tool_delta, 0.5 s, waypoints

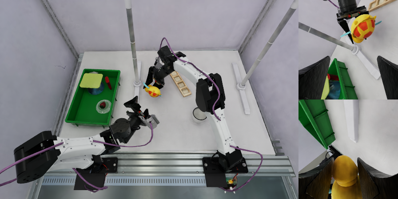R -35 750 508, -72 68 -11, 69 71 -11, 42. L -59 678 365, 53 6 85, 50 78 -37, 85. Camera 847, -3 87 50, 100 4 0

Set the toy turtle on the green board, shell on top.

R472475493513483514458 L514500516499508500501
